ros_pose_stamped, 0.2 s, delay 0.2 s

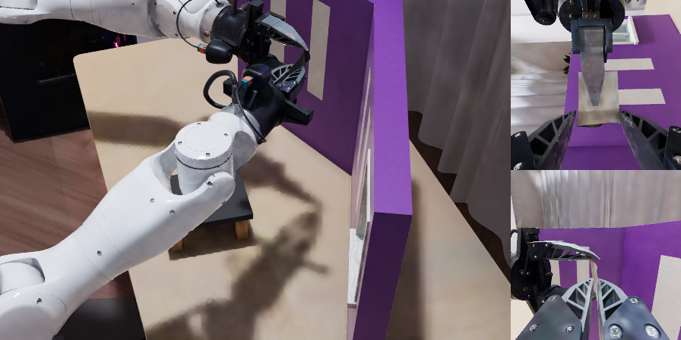R 586 -23 295, 76 64 0, 64 -76 1, 5. L 605 6 295, 50 -87 1, 1 -1 -100, 54. Camera 196 -908 1033, 24 67 -70, 94 -34 1
right_pose: {position: {x: 0.5861, y: -0.0225, z: 0.2952}, orientation: {x: -0.663, y: -0.245, z: -0.665, w: 0.240}}
right_gripper: {position: 0.0049}
left_pose: {position: {x: 0.6048, y: 0.0057, z: 0.2954}, orientation: {x: -0.182, y: 0.678, z: -0.688, w: 0.184}}
left_gripper: {position: 0.0538}

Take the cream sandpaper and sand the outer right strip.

right_pose: {position: {x: 0.5867, y: -0.0232, z: 0.2951}, orientation: {x: -0.664, y: -0.244, z: -0.666, w: 0.238}}
right_gripper: {position: 0.0000}
left_pose: {position: {x: 0.6059, y: 0.0068, z: 0.2951}, orientation: {x: -0.183, y: 0.678, z: -0.687, w: 0.184}}
left_gripper: {position: 0.0698}
